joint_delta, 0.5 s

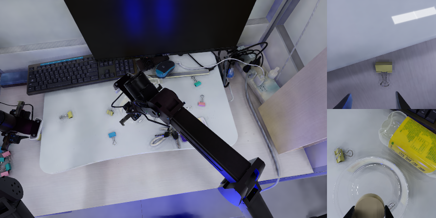R joints 38 135 138 -57 0 -1, 464 55 166, 44 35 -82, 62 -79 0, 29. L joints 20 140 136 -85 6 126, 454 463 74, 5 -9 -99, -96 25 -7, 45. Camera 151 -3 814, 40 -5 -92, -13 -99 0

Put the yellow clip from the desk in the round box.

R500588559529499501494 L500569509499501511501
